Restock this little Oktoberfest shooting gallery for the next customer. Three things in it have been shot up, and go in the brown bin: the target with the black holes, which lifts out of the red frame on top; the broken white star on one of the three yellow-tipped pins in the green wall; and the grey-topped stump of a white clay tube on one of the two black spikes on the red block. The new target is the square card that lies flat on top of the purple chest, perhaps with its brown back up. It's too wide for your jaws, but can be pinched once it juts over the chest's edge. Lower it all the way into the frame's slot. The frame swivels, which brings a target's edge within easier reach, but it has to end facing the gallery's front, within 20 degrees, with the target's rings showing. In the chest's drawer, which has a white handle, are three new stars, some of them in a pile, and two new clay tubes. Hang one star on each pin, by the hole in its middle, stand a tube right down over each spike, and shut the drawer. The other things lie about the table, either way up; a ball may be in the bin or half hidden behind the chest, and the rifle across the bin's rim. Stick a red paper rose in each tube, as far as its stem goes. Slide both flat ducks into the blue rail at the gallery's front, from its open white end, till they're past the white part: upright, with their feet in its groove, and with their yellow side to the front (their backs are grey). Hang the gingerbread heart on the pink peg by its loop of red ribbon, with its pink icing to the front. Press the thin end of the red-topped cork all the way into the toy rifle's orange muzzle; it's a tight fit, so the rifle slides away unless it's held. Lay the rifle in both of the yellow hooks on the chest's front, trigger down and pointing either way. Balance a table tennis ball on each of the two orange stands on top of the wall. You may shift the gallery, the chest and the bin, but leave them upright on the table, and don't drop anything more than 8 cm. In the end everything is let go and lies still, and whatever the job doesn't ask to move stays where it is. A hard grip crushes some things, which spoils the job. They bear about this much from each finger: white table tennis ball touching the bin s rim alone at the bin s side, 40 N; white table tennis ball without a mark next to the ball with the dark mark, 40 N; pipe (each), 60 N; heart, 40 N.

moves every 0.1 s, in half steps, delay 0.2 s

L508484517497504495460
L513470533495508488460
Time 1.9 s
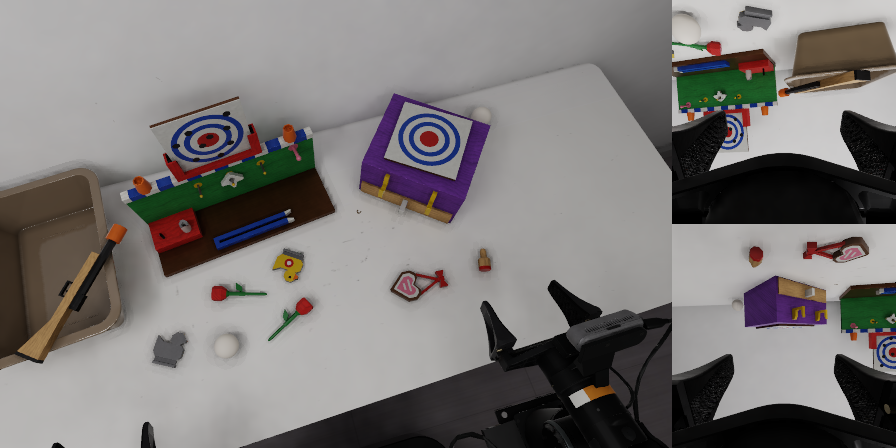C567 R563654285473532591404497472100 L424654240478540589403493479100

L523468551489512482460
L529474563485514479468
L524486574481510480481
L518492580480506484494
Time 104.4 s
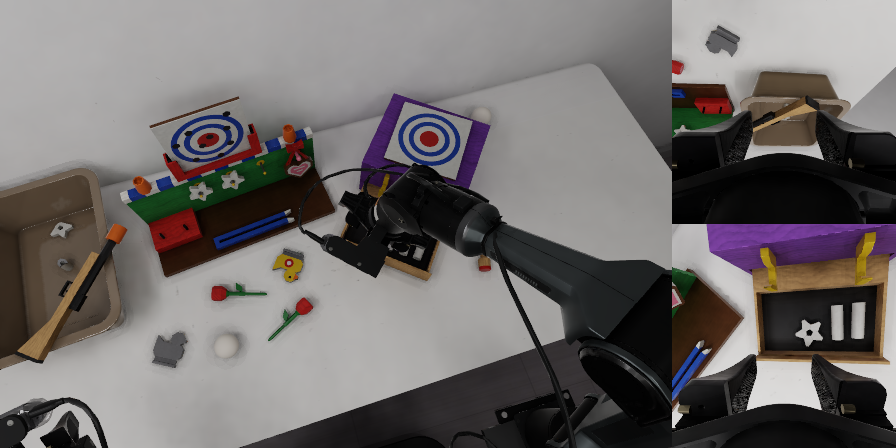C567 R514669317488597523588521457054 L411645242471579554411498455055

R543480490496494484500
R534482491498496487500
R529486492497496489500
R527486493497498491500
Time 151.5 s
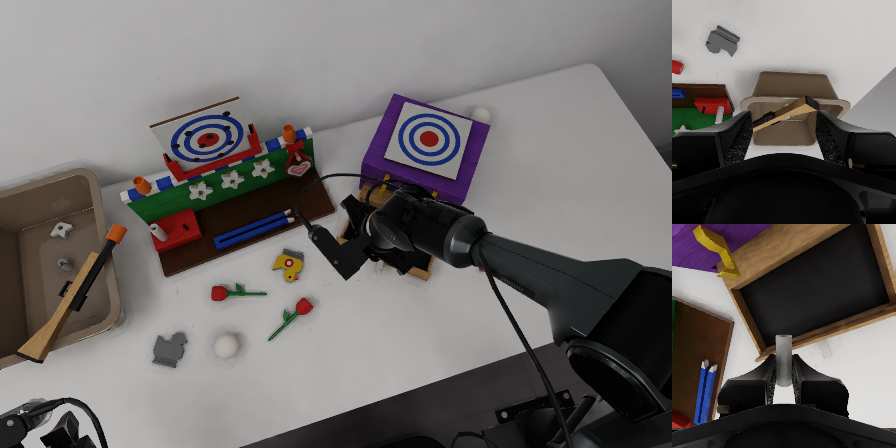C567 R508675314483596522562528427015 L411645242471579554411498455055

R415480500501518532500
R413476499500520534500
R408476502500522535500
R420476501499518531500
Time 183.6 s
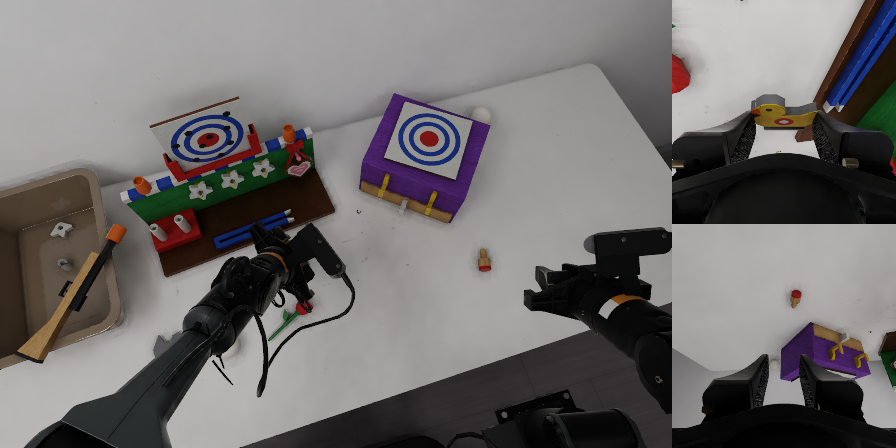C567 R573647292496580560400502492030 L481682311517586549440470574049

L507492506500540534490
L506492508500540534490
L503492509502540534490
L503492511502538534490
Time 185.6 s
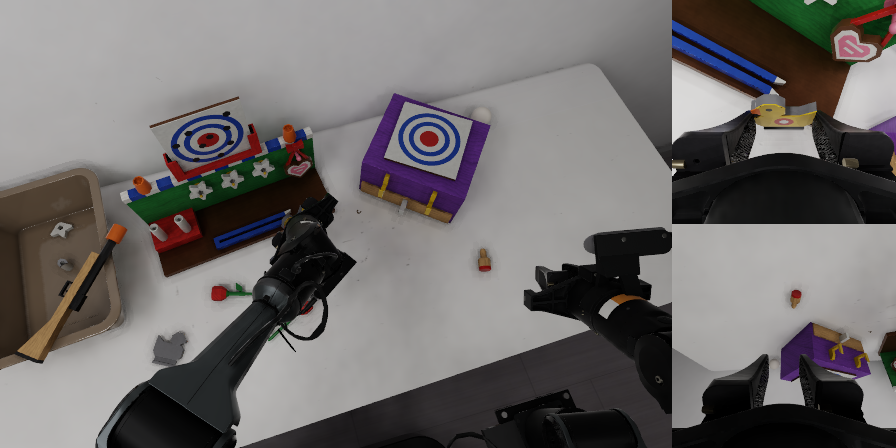C567 R573647292496580560400502492030 L483679325484582555568469566049

L500482534508528542490
L500482534508528542490
L500492534508526542490
L500498529508522538490
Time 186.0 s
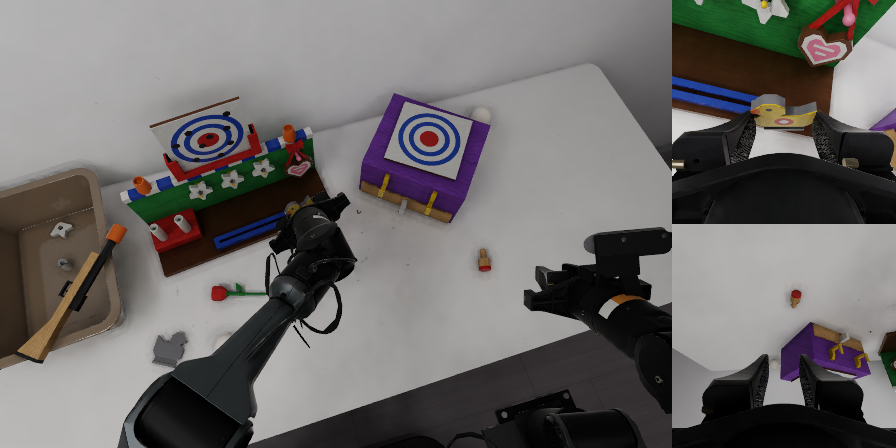C567 R573647292496580560400502492030 L483679330478576561584483552049

L498500522508516529490
L496502513505508518490
L496500507503502509490
L498502506
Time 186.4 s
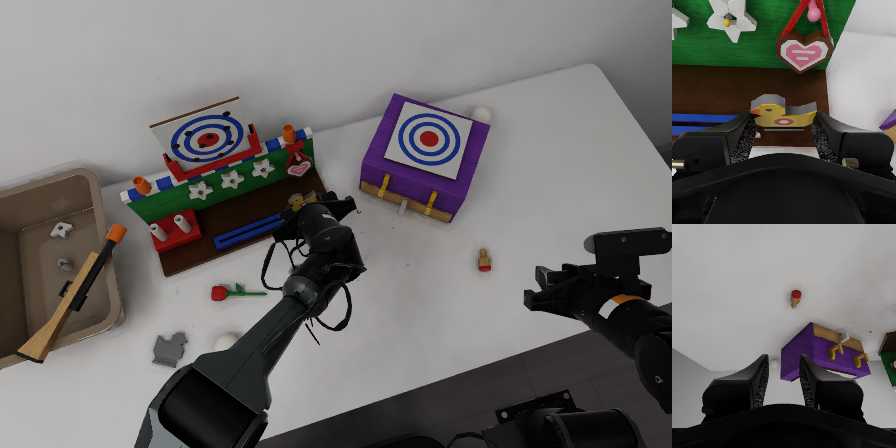C567 R573647292496580560400502492030 L484681334473570566592497540049

L499502504
L499502504
L501502504
hold
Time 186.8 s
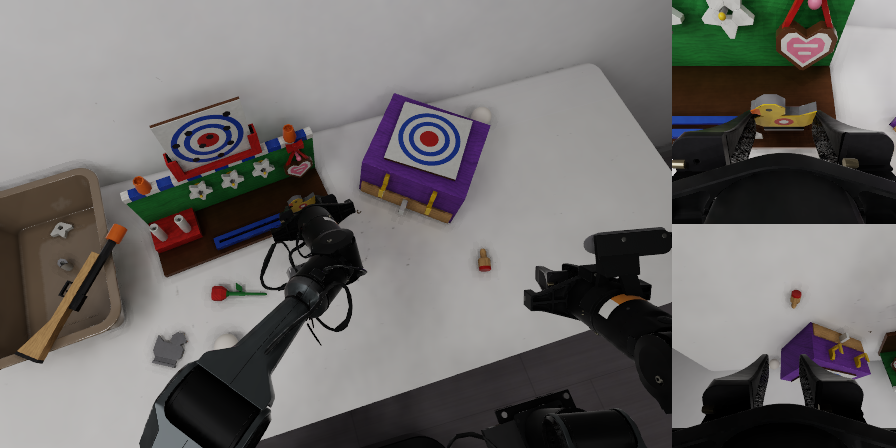C567 R573647292496580560400502492030 L483683334472570566592500539049

hold
L499494502
L499492502
L498492501
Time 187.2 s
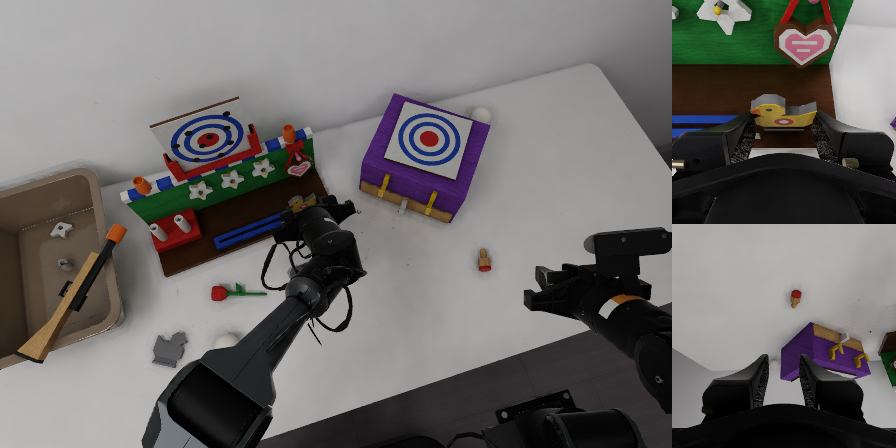C567 R573647292496580560400502492030 L483684334473569567592499539049

L498494501
L498494499
L498494499
L500496500
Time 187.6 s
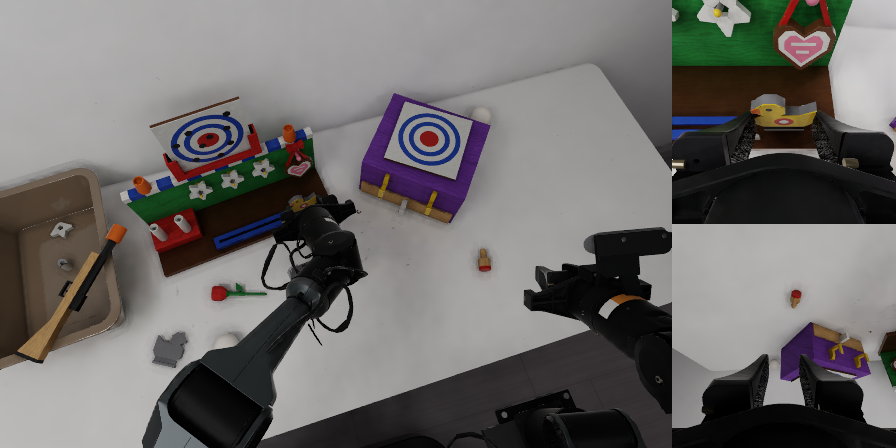C567 R573647292496580560400502492030 L483684334472569567592499539049

L499496502
L499496502
hold
hold
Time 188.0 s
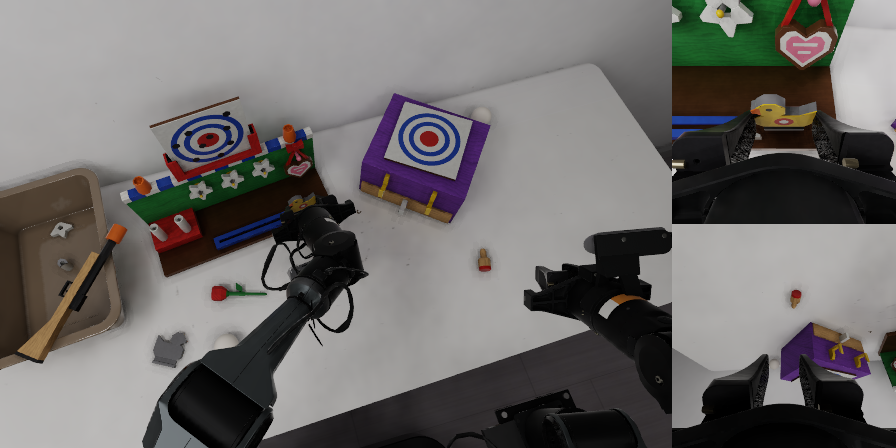C567 R573647292496580560400502492030 L483684334472568567592500539049

hold
L500504500
L500508500
L500514500
L498520499
L489520495
L481518492500500500490
L483516493
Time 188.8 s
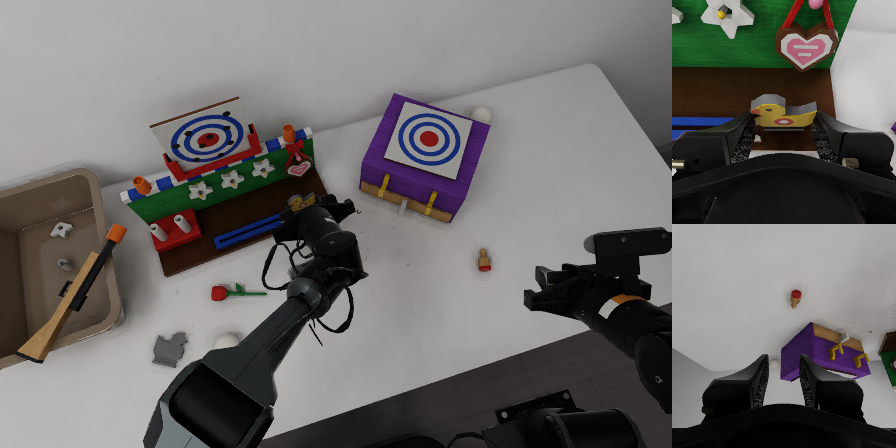C567 R573647292496580560400502492030 L483684334471568568592499540049

L485506494
L481502494
L479502494
L479502494
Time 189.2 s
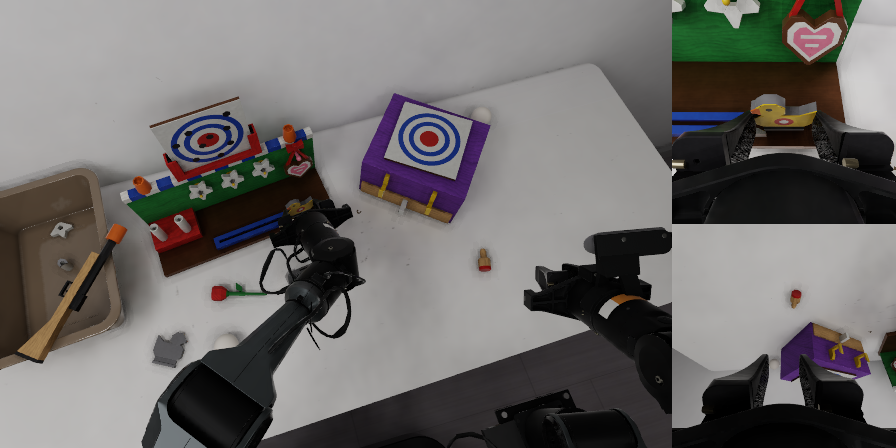C567 R573647292496580560400502492030 L482686333471567568592500539049

L479502494
L481502494
L485502495
L490502497
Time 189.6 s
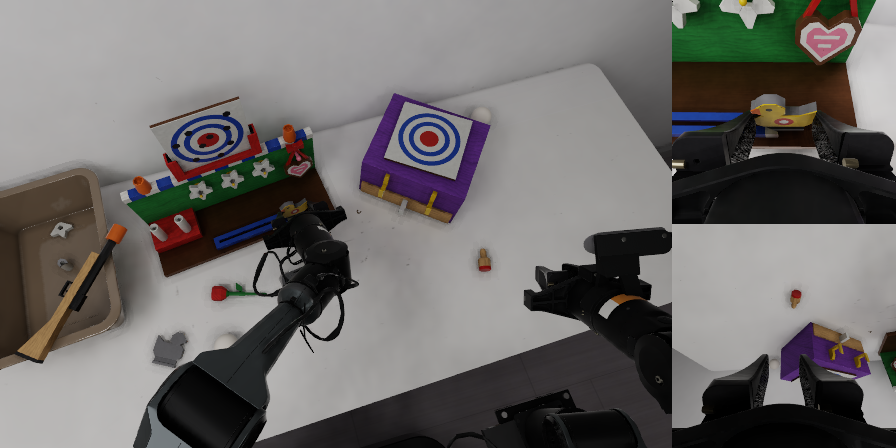C567 R573647292496580560400502492030 L479686332471567568592500540049

L492502498
L494502498
L494502498
L494502498
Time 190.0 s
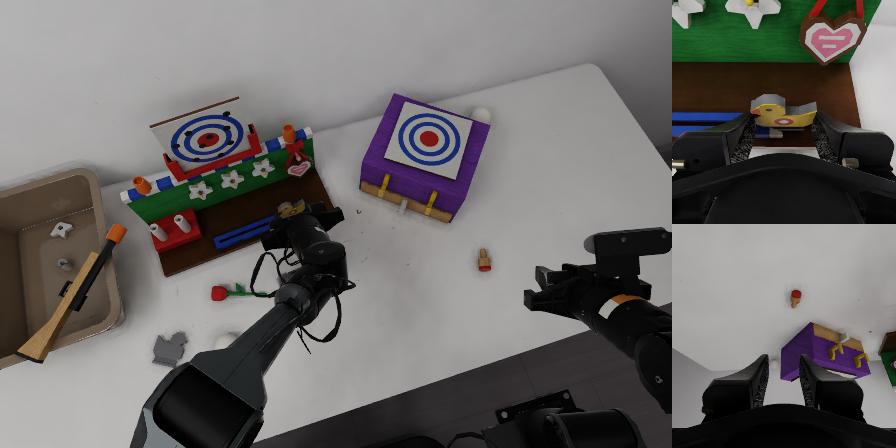C567 R573647292496580560400502492030 L478686332471567568592500539049

L494502498
L496502499
hold
hold
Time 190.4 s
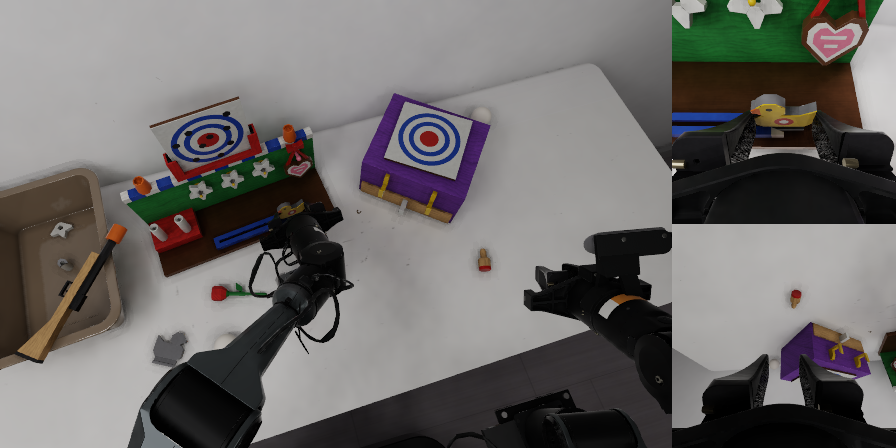C567 R573647292496580560400502492030 L478686332472568568592499539049

hold
L485502495
L472502490
L461502484
L455502483
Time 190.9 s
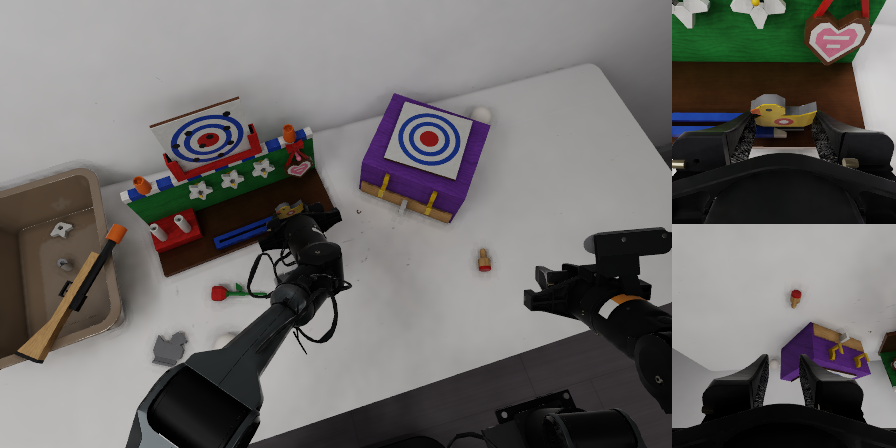C567 R573647292496580560400502492030 L477686331472568568592499539049

L451504481
L451502481
L451502481
L451502481
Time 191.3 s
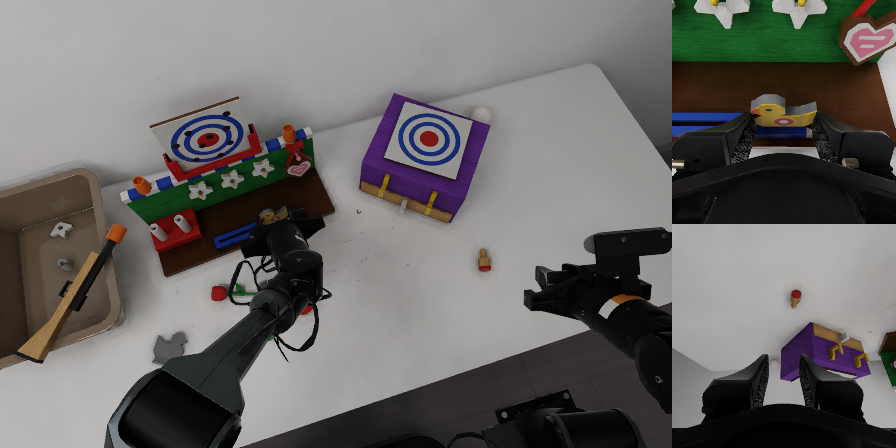C567 R573647292496580560400502492030 L470686329472568568592499539049

L451502481
L453502482
L468502488
L472502490
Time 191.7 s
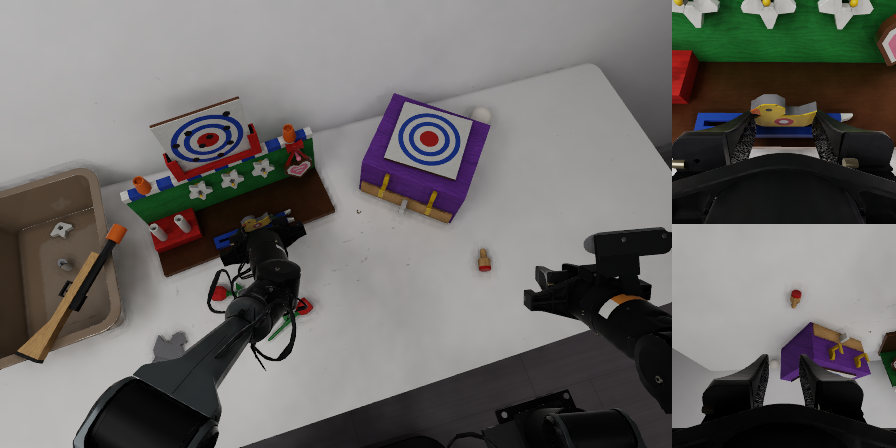C567 R573647292496580560400502492030 L462686325472568568592499539049

L472502490
L470502489
L478500491
L481500492
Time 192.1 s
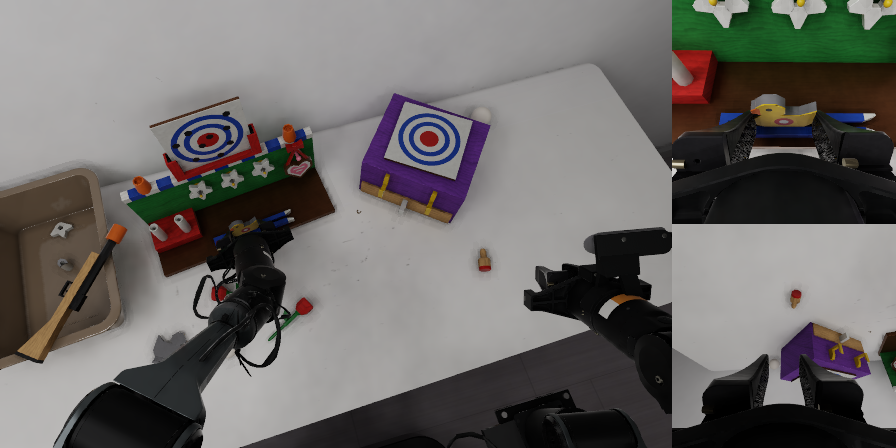C567 R573647292496580560400502492030 L456686323472568568592499539049

L483500493
L483500493
L483500493
L483500493
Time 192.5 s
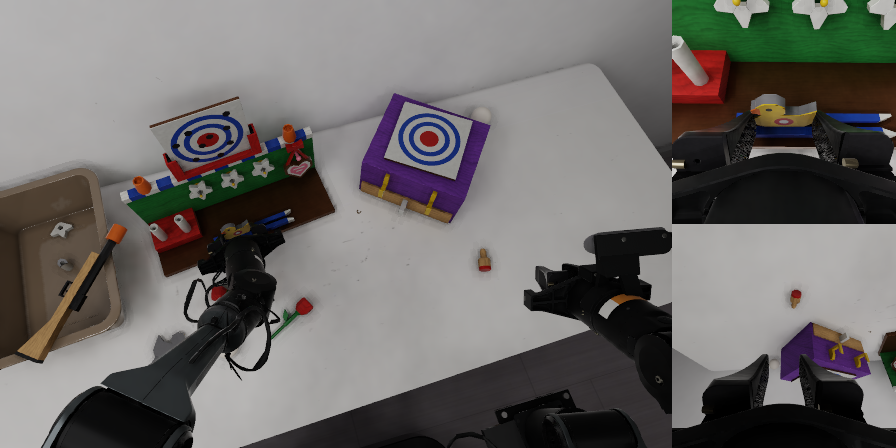C567 R573647292496580560400502492030 L453686321472568568592499539049

L488500497
L496500499
hold
hold
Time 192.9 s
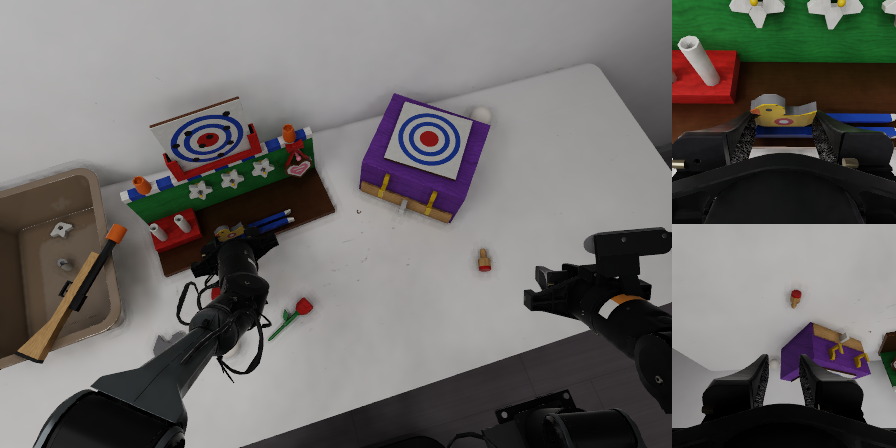C567 R573647292496580560400502492030 L451686320472568568592499539049

hold
L500500500499498502514
L500500500499498502510
L500500500499500502506
hold
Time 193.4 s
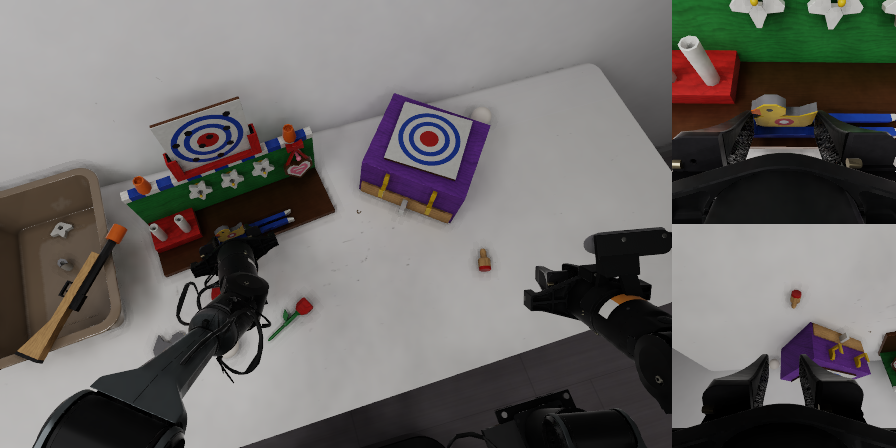C567 R573647292496580560400502492030 L451686320472568568592499539056

hold
hold
hold
hold
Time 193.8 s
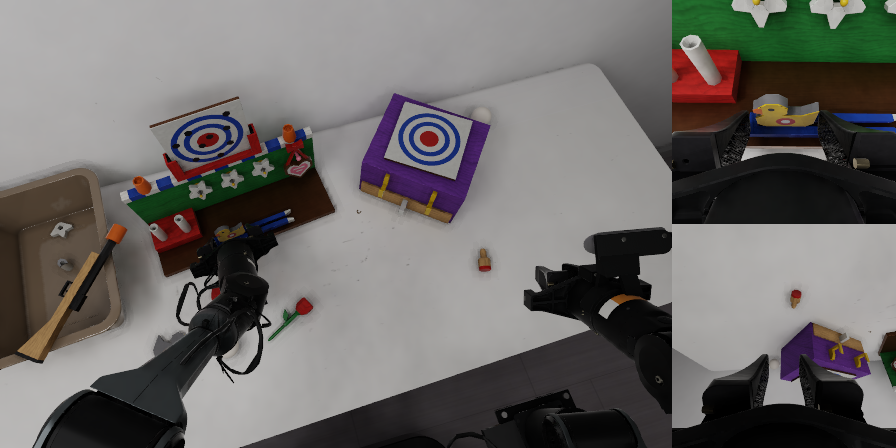C567 R573647292496580560400502492030 L451686320472568568592499540060

hold
hold
L509484484500500500514
L519466464500500500514
L518456441499492496507
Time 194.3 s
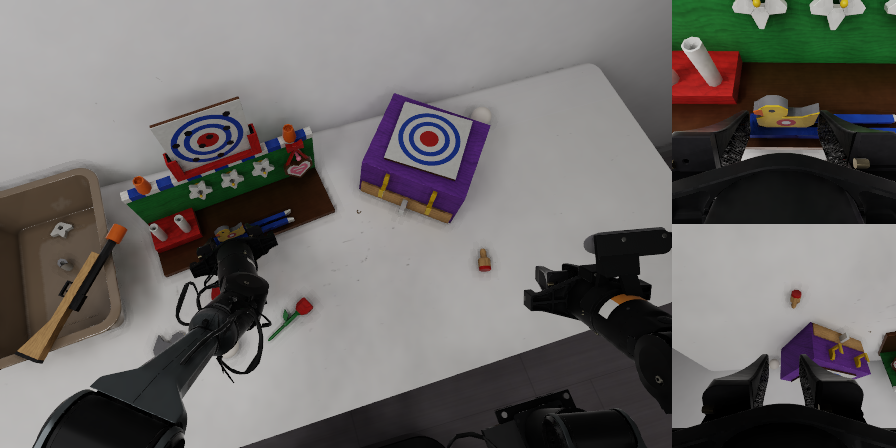C567 R573647292496580560400502492030 L450686320471568568592499540063

L513458422496486493500
L503474440495488494500
L488492442492478491500
L474504440491470487500
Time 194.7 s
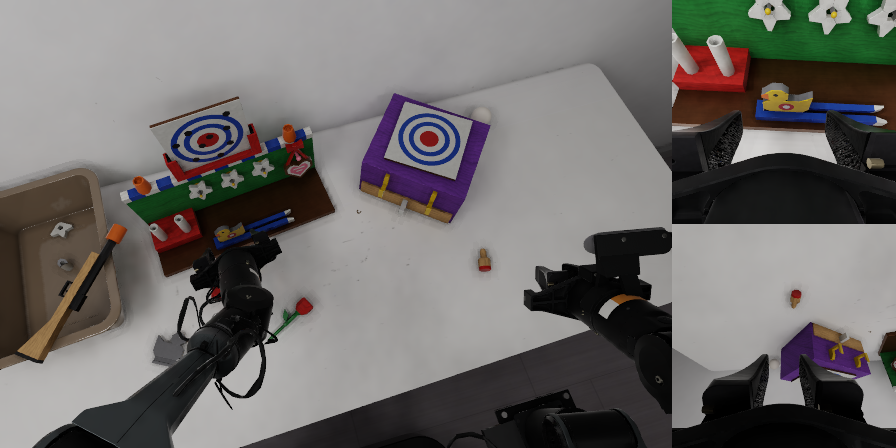C567 R573647292496580560400502492030 L453679313470568567590497544073

L462510430490460485500
L457510427488454484500
L457508427488452486500
L458506425488452486500
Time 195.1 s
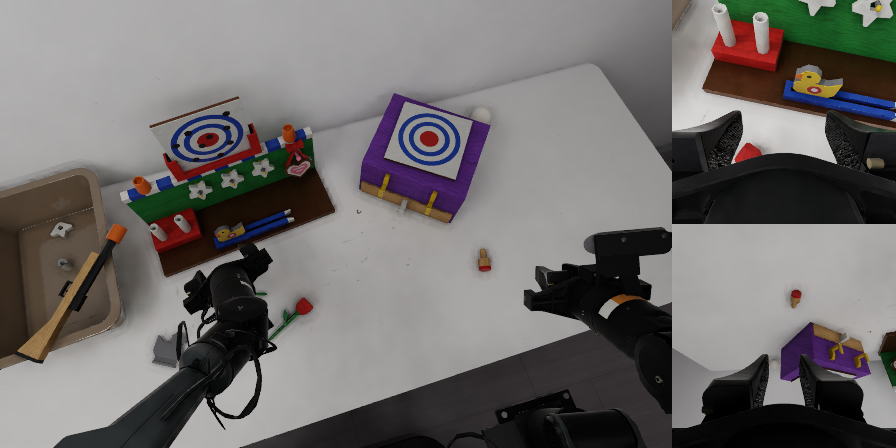C567 R573647292496580560400502492030 L449678304464573558581493559073

L461504422488454486500
L461504420485454487500
L462504418485454487500
L465504414483454487500
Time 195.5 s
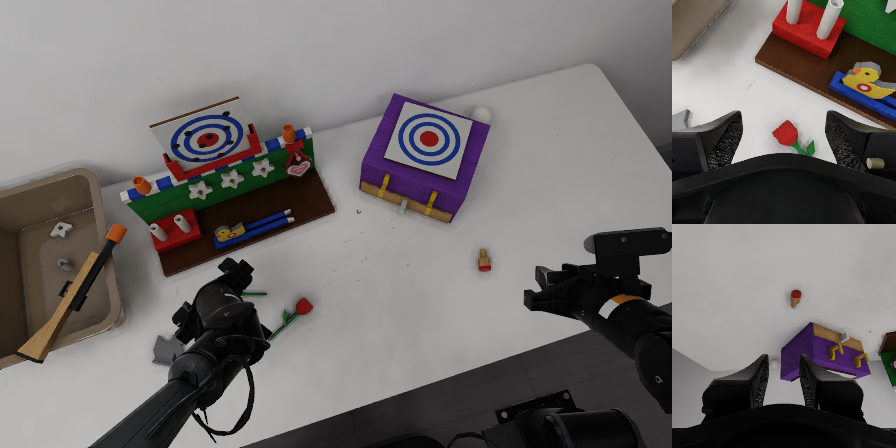C567 R573647292496580560400502492030 L444678293457579543562491578073

L469504416484456489500
L475506424486462490500
L478506435488468492500
L479514452492476493500
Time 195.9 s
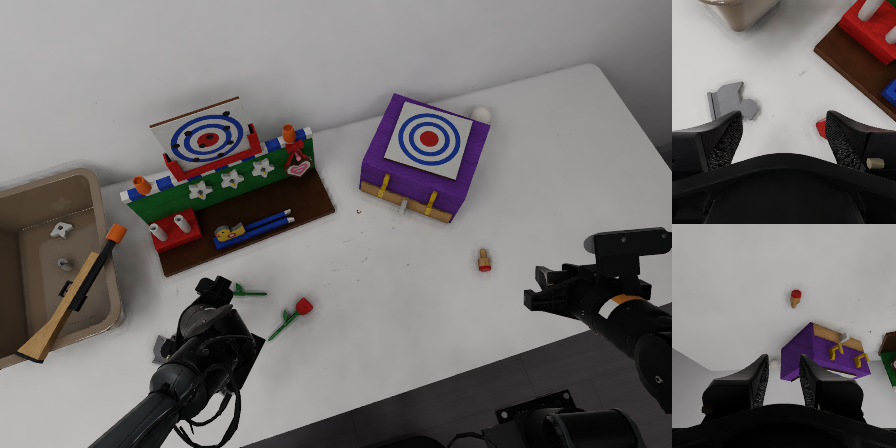C567 R573647292496580560400502492030 L439678281454585525540495591073

L481520467493482496500
L480522475497486497500
L485522481497490497500
L486524483497490497500
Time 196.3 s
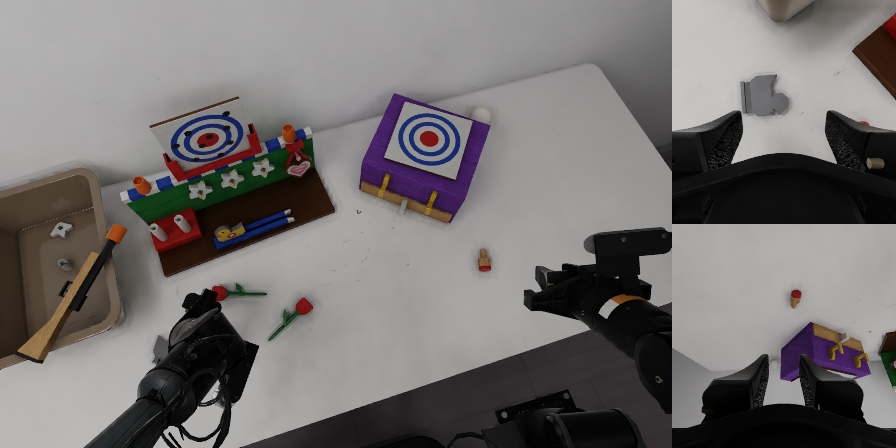C567 R573647292496580560400502492030 L437679274454587516529498596073

L488524484497492497500
L488526484497492497500
L490526485497492497500
L493520488499494498500
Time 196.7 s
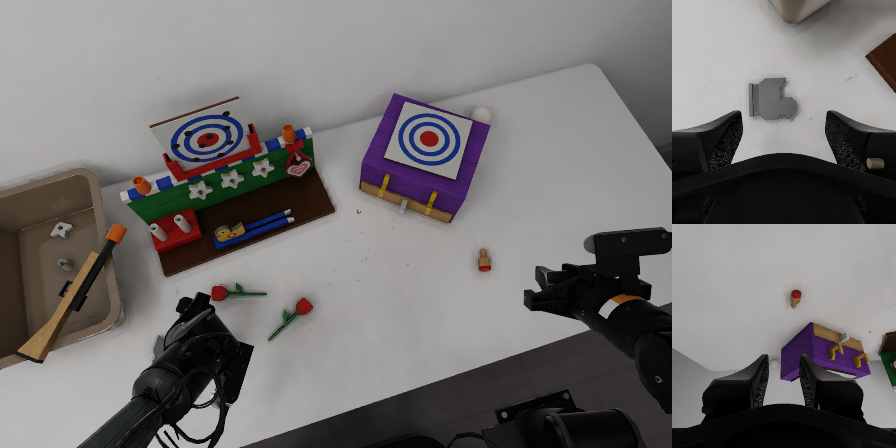C567 R573647292496580560400502492030 L435681273454588513525499597073

L495516490
L497514491
L497512491
L497512491
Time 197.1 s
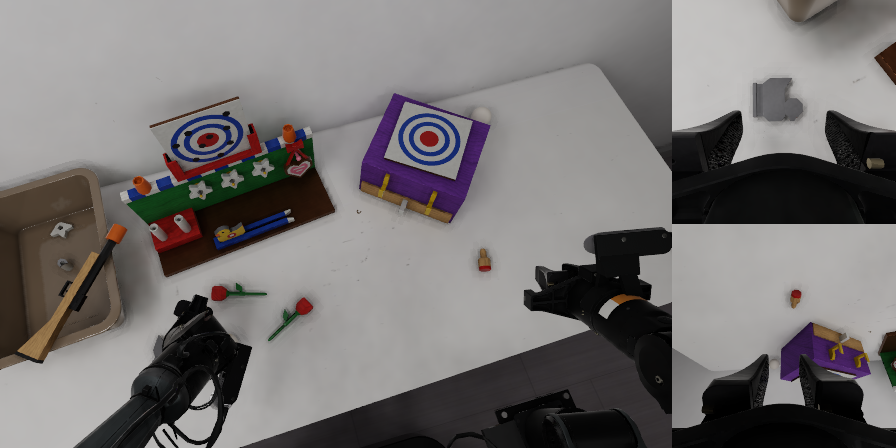C567 R573647292496580560400502492030 L434682272454588512523499597073

L498512493
L497510495
L499506498
L499504498
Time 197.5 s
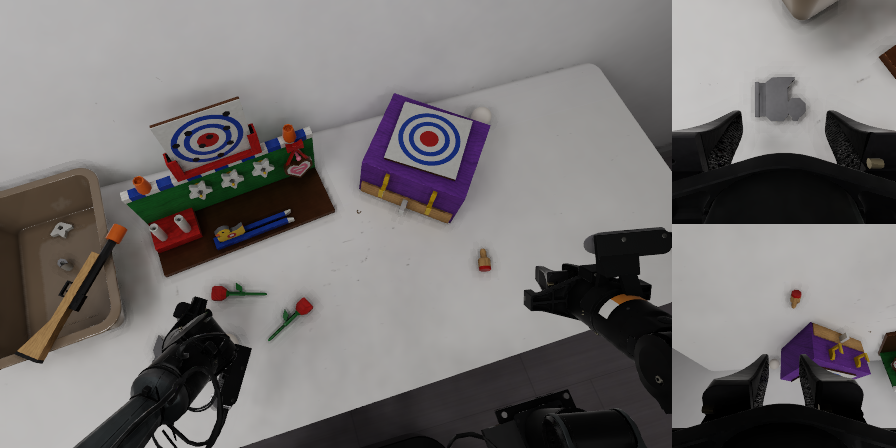C567 R573647292496580560400502492030 L434683271455588511522499598073

hold
hold
hold
hold
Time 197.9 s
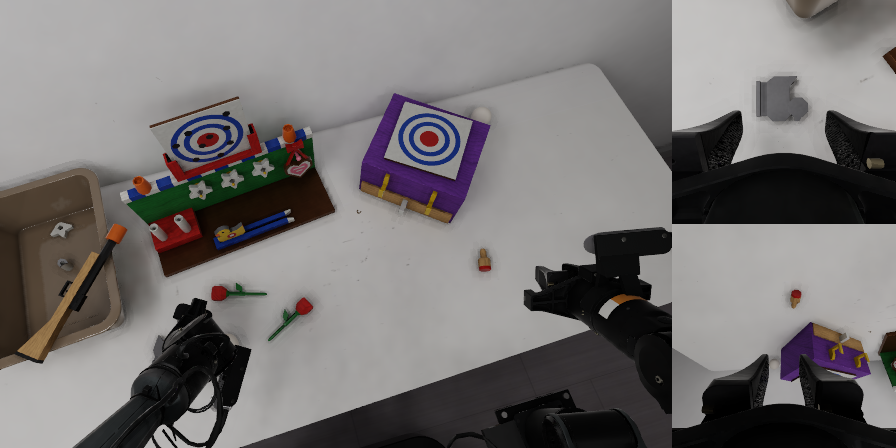C567 R573647292496580560400502492030 L433684271455589511522499598073

L493514502
L489528503
L486528504
L486526504
L488520507
L490518505
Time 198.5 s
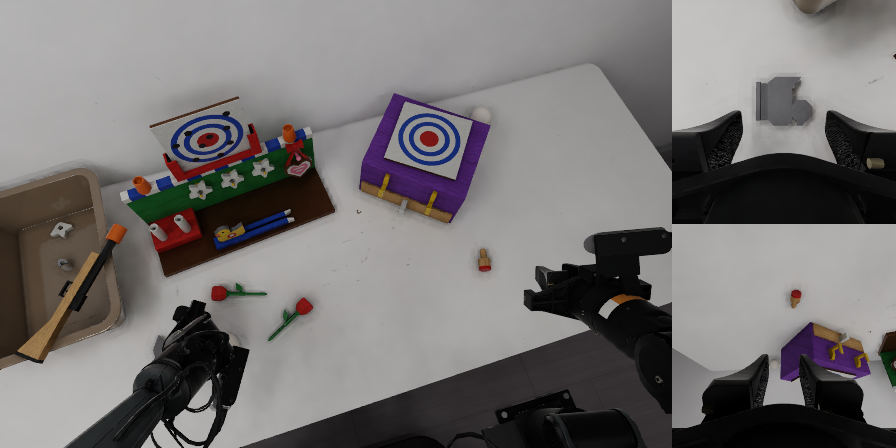C567 R573647292496580560400502492030 L432688270455589510521500598073

L490516505
L490516505
L491516503
L491514503
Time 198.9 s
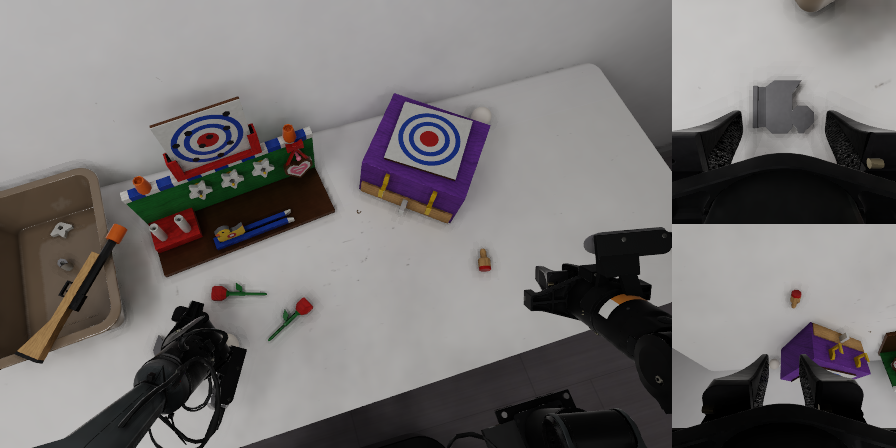C567 R573647292496580560400502492030 L430691271455589510521499598073

L493510504
L495504503
hold
hold
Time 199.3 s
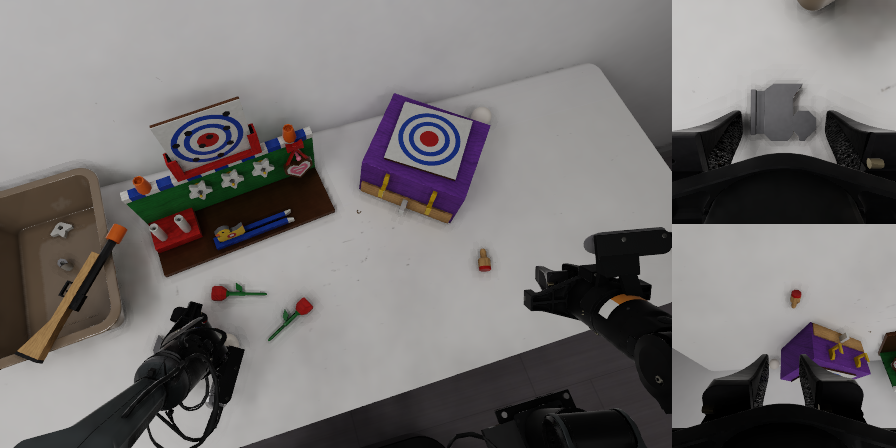C567 R573647292496580560400502492030 L429693271455589510521499598073

hold
L499500502499502502492
L499500502499502502492
L499500502500500500485
L502500501500500500485
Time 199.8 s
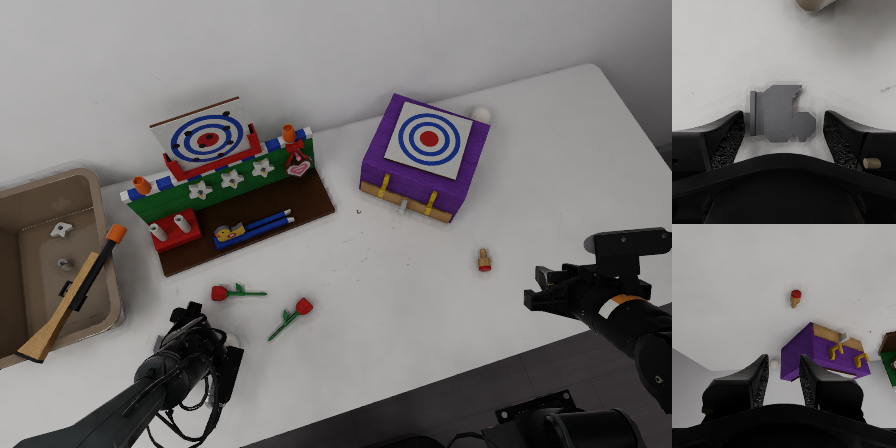C567 R573647292496580560400502492030 L429693271455589511521499598068

L502500501500500500485
L502500501500500500485
L502500501500500500492
L502500501500500500492
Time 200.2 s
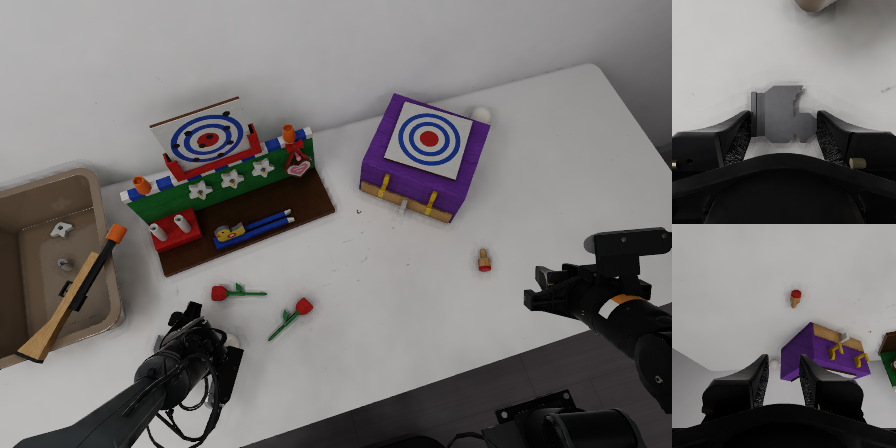C567 R573647292496580560400502492030 L429693271454588510521499598056

L500500500500500500492
hold
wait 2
R500500500500500500536 L500474500
R500500500500500500536 L498448499
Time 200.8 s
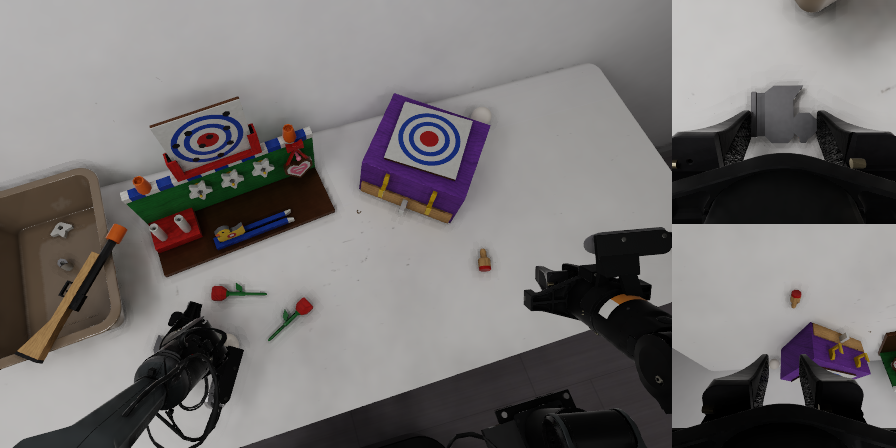C567 R573647292496580560400502492030 L429693271454588510521499598056

R490500518512492495522 L505424506509510498490
R481498536524484490500 L511412514518520495490
R458508537529474492500 L518422516526528491490
R441518529529468494500 L524438511526534489490
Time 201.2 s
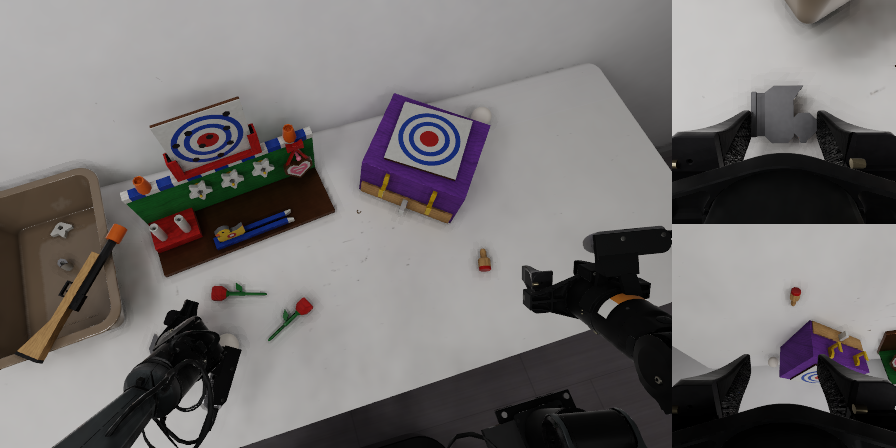C567 R572647293496578562401503490066 L429687272456589513523497597056

R427526514525462499500 L534450512529536486490
R419526505524460503500 L542454513530538482490
R416522496521458506500 L552456509531538480490
R411518490519458508500 L557458506532538478490
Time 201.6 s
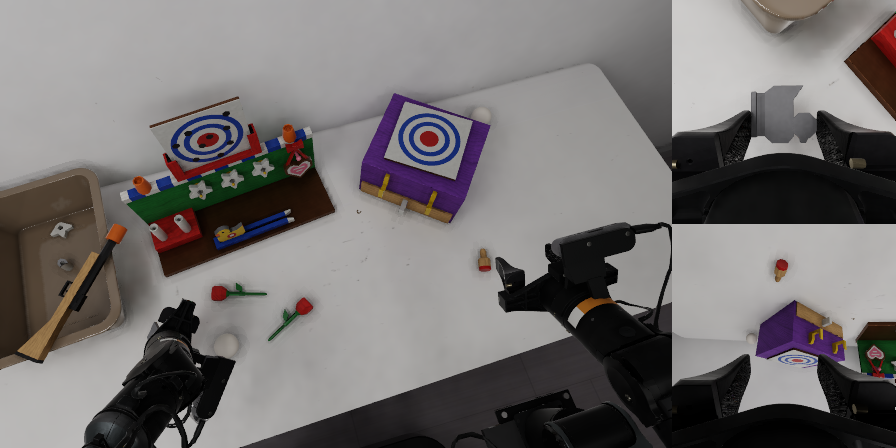C567 R563648298485567573404507473067 L432677273465588533537481591056

R413514483519458508500 L563460504530538476490
R413510478518458510500 L568460502530538476490
R416504473518458510500 L571458498528536475490
R417498469517458511500 L574456497529536473490
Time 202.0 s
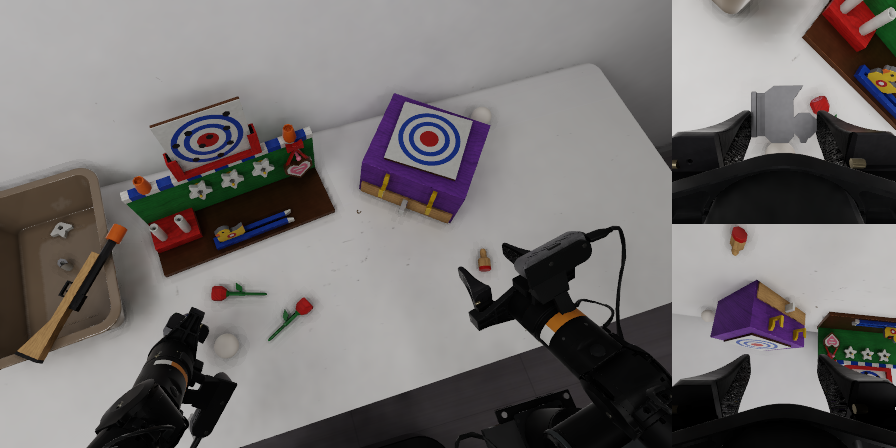C567 R549649296464556575412507453067 L440672274484584551549462578056

R418492465517458511500 L574452497529534473490
R422488462517458511500 L574450497531534472490
R425484459517458511500 L574444497531532472490
R426480455517456511500 L575442495531534472490
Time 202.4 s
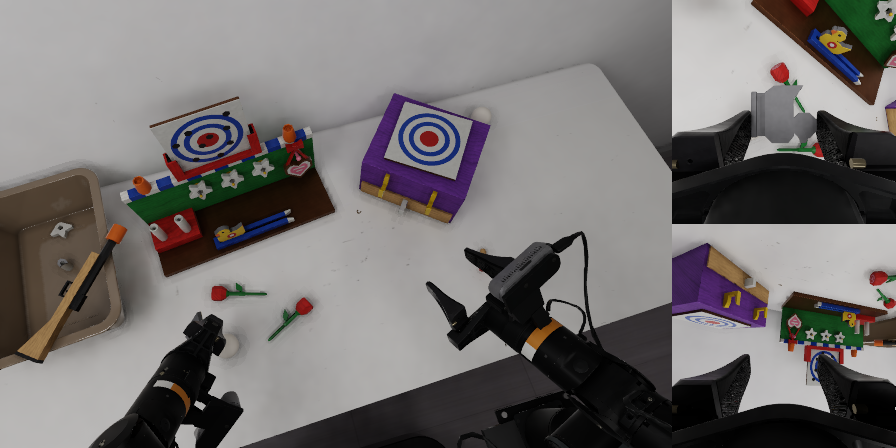C567 R536647292444544570424508435067 L451666273506577564556445561056

R429476450517456511500 L574436497531534474490
R431474444516456511500 L573434494533536474490
R434474441516454511500 L570430496533536474490
R439474438514454510500 L568428495534536477490
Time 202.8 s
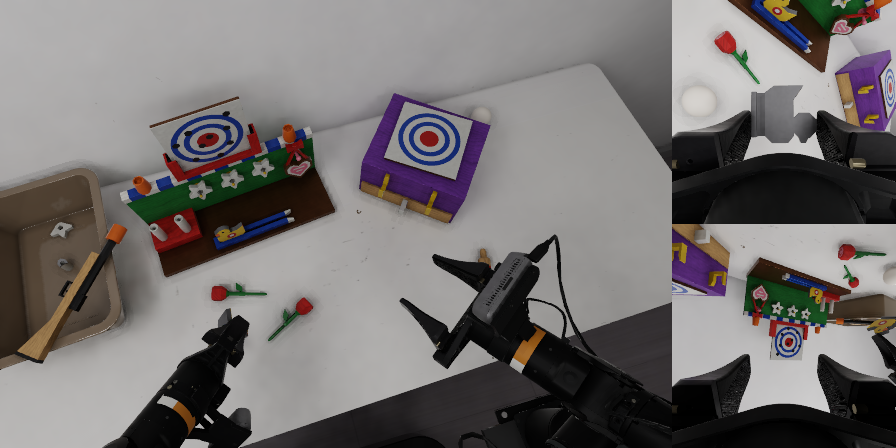C567 R524641287426530561440511421067 L463658272529564571556428542056

R444472435514454508500 L567426493535536479490
R448472437515456506500 L565426490534536483490
R452472436515456505500 L561428485534538485490
R457474435515454505500 L558430480534538485490
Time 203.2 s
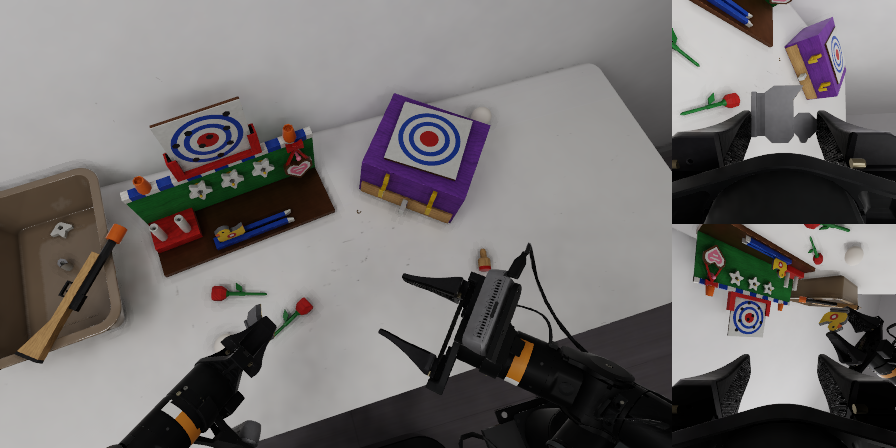C567 R515635277412520543460517410067 L474649272550548572553417518056

R462482432513454500500 L556434473533540487490
R470490439512458495500 L549440469530536490490
R478496454508468494500 L538452472523530492490
R479504471504478495500 L529460473519522493490
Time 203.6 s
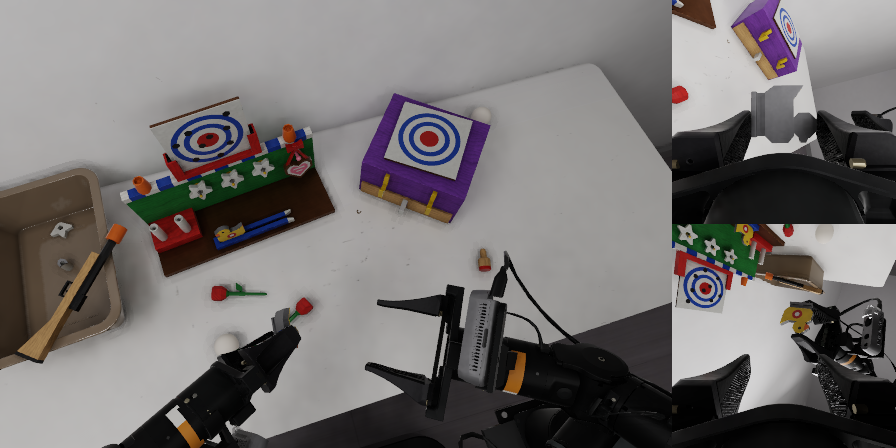C567 R508630267404514522482526405067 L483641268567533566548412494056

R478510481501486496500 L522464475517518492490
R479510487499490496500 L517466478516514494490
R480508490501492496500 L513470479514512494490
R483508495501496496500 L510474480512510495490
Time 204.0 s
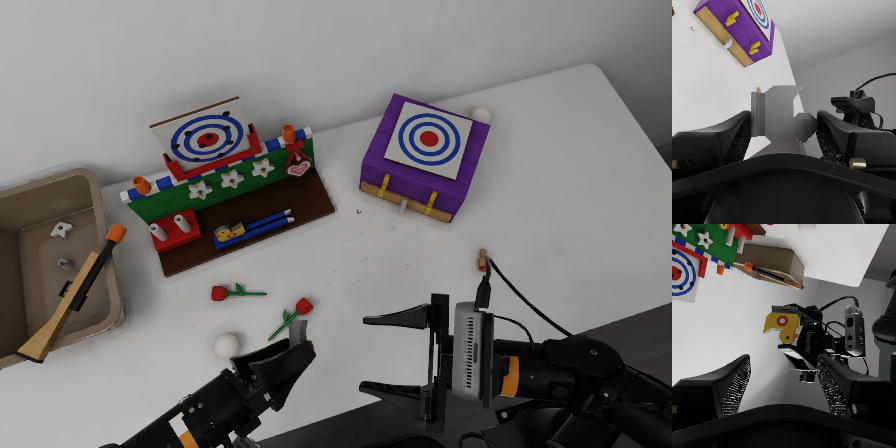C567 R505629263402516511494530405067 L488636265576526560544412482056

R484510497499496496500 L510476480510510495490
R484512499 L510476480510510495490
R484510497499496496500 L510476480510510495490
R488510499 L506478485510506495490
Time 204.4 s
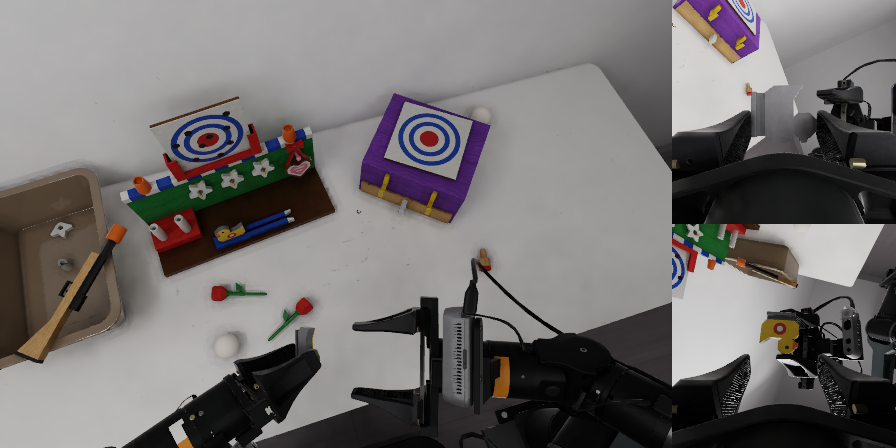C567 R503629261402516508497531405067 L489634262579522557542412476056

R494510500 L503482490507504496490
R496510501 L502486494505502497490
R496510501 L501486496505502497490
R496510501 L501486496505500497490
